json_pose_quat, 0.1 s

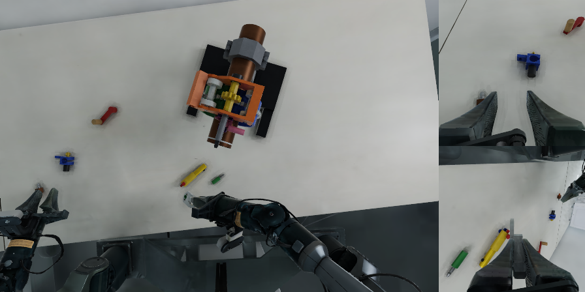R 164 48 103, 8 76 -65, 7 64 76, 12. L 198 498 53, 78 7 -62, 6 -100 -3, 41. Camera 296 -17 696, 2 1 -100, -5 -100 -1
{"right": {"position": [0.164, 0.048, 0.103], "rotation": [0.024, 0.048, 0.906, 0.420], "gripper": 0.012}, "left": {"position": [0.198, 0.498, 0.053], "rotation": [0.026, -0.901, -0.020, -0.434], "gripper": 0.041}}

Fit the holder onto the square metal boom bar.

{"right": {"rotation": [0.025, 0.048, 0.906, 0.420], "gripper": 0.000}, "left": {"position": [0.210, 0.478, 0.052], "rotation": [-0.006, -0.880, 0.020, -0.475], "gripper": 0.042}}
